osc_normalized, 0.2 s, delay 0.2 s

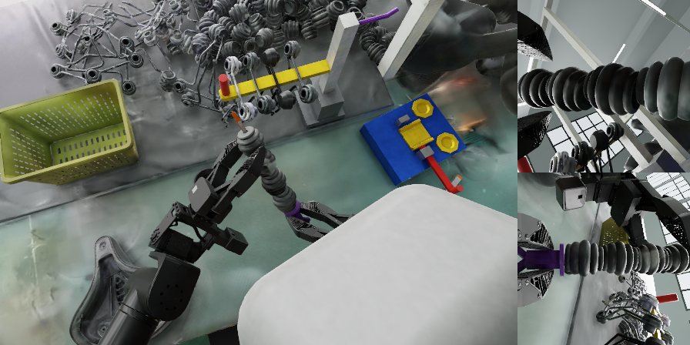R 255 -52 153, 66 67 -35, 61 -74 -27, 23. L 380 -6 298, 49 -81 32, 71 16 -69, 65. Camera 152 58 894, 27 -9 -96, -30 -95 0

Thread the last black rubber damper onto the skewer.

[-0.002, 0.001, -0.001, 0.000, 0.000, 0.000, 1.00, -0.096, 0.157, -0.046, -0.006, 0.011, -0.032, -0.42]
